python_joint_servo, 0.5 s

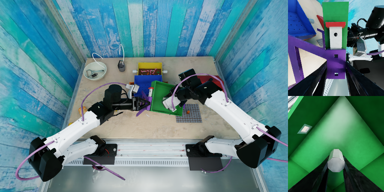R joints 31 73 66 -51 -21 -98, 241 -90 210, 24 56 -79, 64 53 56, 26. L joints -37 60 40 -5 39 -45, 197 26 240, 19 -93 -32, -42 -37 83, 40. Camera -108 22 852, 49 3 -87, 1 -100 -2
right.servo_j([0.538, 1.275, 1.158, -0.895, -0.367, -1.708])
right.gripper.move(0.026)
left.servo_j([-0.651, 1.039, 0.706, -0.094, 0.676, -0.781])
left.gripper.move(0.040)

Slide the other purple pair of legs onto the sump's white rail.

right.servo_j([0.542, 1.272, 1.151, -0.892, -0.360, -1.697])
right.gripper.move(0.000)
left.servo_j([-0.627, 1.080, 0.746, -0.072, 0.668, -0.782])
left.gripper.move(0.037)
